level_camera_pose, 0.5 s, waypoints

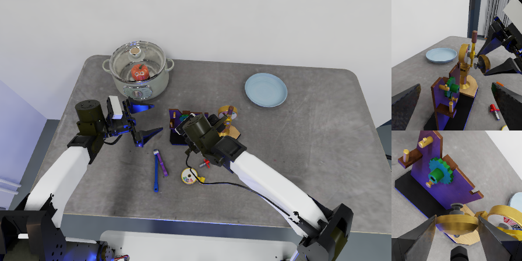R 35 632 331, -7 73 68, 72 -44 54, 50. L -120 587 345, 91 20 37, 38 -2 -93, 88. Camera 820, 1 89 46, 100 -1 0
R509658333493573568572456554050 L470647336591520537538498407088

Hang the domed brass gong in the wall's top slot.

R509655341511569571592466519009
